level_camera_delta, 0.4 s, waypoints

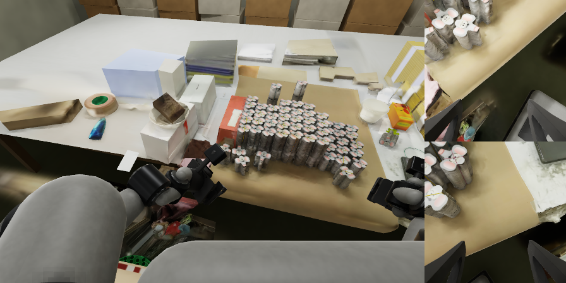R 485 529 293, 37 77 52, 81 0 -58, 63. L 8 523 339, 59 70 39, 56 -1 -83, 67. Base. Camera 645, 0 72 69, 100 1 0

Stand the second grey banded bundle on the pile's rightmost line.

R500500500500500500501 L500500500500500500501 B519506507
